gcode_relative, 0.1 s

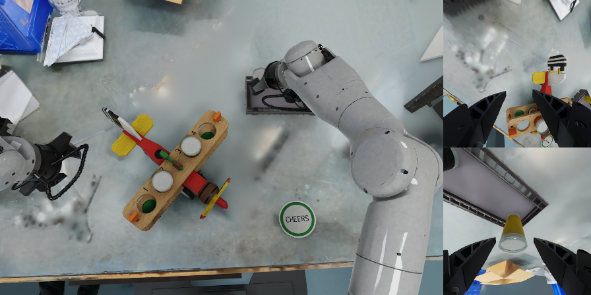R 655 -136 130, 43 26 -87, -53 85 0, 72. L 380 339 237, 24 -11 -96, 74 -62 26, 59. Camera 120 6 1026, 34 -2 -94, -5 -100 0

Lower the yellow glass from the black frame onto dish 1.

T1 G91 G1 X1.6 Y0.8 Z-3.4 A0.0 B0.0 C0.0 S72.9
T2 G91 G1 X0.0 Y0.0 Z0.0 A0.0 B0.0 C0.0 S59.7
